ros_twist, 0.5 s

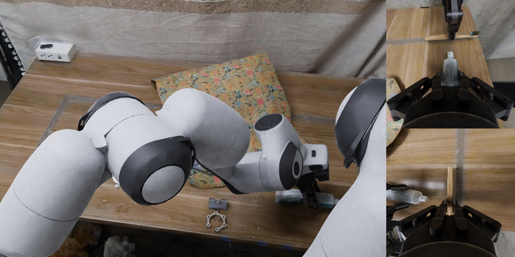R 411 -507 49, -2 10 -99, -1 -99 -10, 13. L 428 -370 42, -5 -54 -84, -100 9 0, 42. Camera -157 -96 953, 66 9 -75, 13 -99 0

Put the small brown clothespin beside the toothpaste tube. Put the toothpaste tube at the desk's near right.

right_twist: {linear: {x: 0.000, y: -0.002, z: -0.022}, angular: {x: 0.00, y: -0.01, z: -0.01}}
right_gripper: {position: 0.000}
left_twist: {linear: {x: 0.000, y: -0.001, z: -0.021}, angular: {x: 0.00, y: 0.00, z: 0.00}}
left_gripper: {position: 0.002}
